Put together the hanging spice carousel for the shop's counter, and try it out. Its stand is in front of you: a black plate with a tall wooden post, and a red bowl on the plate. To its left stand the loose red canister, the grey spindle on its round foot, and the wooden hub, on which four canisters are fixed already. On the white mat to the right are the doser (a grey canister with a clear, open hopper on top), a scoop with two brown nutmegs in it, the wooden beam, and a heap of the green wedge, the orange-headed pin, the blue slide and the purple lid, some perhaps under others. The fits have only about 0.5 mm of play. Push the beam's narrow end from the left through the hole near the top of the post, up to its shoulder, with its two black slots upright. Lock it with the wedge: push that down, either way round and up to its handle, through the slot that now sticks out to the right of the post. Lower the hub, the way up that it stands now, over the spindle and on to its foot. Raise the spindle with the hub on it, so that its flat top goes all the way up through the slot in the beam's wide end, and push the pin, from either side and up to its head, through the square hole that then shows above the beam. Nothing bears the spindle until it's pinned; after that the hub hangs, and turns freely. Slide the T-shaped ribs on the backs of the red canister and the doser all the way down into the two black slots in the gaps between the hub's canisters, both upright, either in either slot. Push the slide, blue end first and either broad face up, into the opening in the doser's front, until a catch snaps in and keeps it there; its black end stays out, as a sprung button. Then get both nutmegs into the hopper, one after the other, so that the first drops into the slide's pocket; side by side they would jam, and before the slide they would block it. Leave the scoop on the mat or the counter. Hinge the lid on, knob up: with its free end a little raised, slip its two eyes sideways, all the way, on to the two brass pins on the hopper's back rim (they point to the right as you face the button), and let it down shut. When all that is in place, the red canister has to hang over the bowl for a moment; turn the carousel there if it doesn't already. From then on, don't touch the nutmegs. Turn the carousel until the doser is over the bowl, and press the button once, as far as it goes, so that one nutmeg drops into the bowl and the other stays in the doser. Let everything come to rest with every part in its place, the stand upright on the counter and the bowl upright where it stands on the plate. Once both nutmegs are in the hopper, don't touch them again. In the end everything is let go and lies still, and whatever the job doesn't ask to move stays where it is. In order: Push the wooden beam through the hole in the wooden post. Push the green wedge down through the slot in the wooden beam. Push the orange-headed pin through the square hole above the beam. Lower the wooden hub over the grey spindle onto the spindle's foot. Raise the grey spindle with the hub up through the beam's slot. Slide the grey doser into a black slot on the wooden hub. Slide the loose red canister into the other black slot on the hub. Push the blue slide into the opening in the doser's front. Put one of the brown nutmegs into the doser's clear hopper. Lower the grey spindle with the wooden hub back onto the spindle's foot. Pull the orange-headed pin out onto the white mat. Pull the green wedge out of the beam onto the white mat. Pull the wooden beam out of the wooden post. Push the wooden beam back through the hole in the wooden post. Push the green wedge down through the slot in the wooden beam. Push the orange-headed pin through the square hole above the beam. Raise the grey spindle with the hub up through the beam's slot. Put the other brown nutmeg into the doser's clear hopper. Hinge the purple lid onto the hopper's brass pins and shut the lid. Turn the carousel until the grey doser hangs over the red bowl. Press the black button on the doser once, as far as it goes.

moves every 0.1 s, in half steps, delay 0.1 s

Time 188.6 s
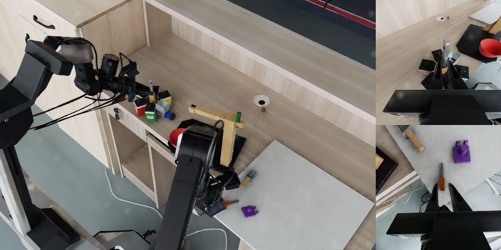C549 R527764395554583515528499404023 L466745502592538511511500401012

L497508497
L497506497
L498504499
hold
R494470501501498498500 L500502500500500502517
R488440503 L500502498500500502517
R486422510505498495500 L500502498498500500513
R493406537511498485500 L467474490506504499500
R499400552513496476500 L434450482512506497500
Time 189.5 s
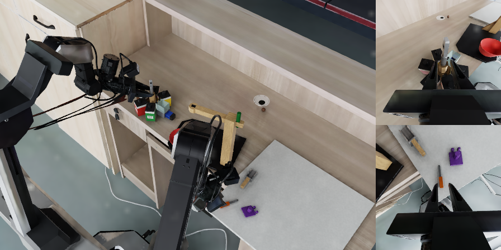C549 R526753395558580513527496404023 L464745501592539509510500401027

R499404560515494476500 L437452481520510497500
R498412556513494478500 L463466483526514496500
R498432542508496484500 L481484480522514497500
R498434542510496483500 L485490475522516497500
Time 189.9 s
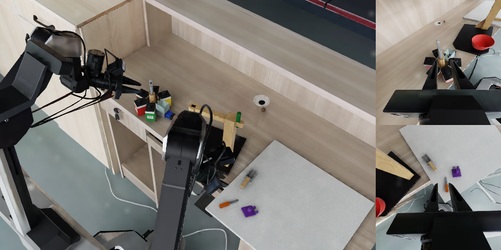C549 R527738403570569519528498404023 L455737498594535507503514401027

R498430542510496481500 L485486475526518496500
R495438538509496485500 L489486480521514495500
R497436538509496485500 L499482478523514494500
R500430539510498481500 L505480472527518493500
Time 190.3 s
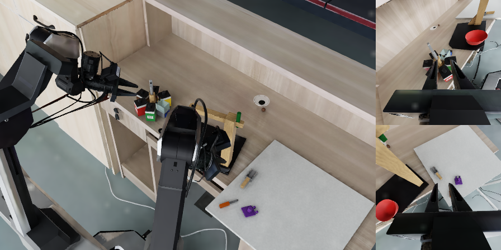C549 R528727409577560522529498404023 L453735494595531503493530405027

R499442535509498485500 L506484476521514495500
R495442536509496485500 L517484471523514494500
R497434538508496482500 L528482462529520493500
R496450532509498487500 L523484467521516495500
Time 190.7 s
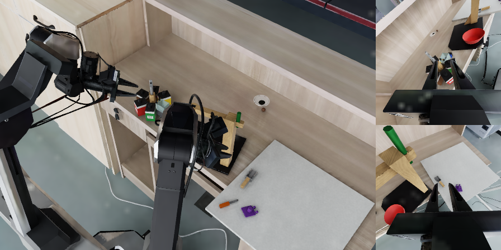C549 R529716415583549524530496405023 L455732489596527498485546412027

R496448534511498487500 L532480469523514494500
R499440537508498484500 L545476464532518490500
R499442544510496481500 L558474452536522487500
R497454544511496479500 L560476452536520487500
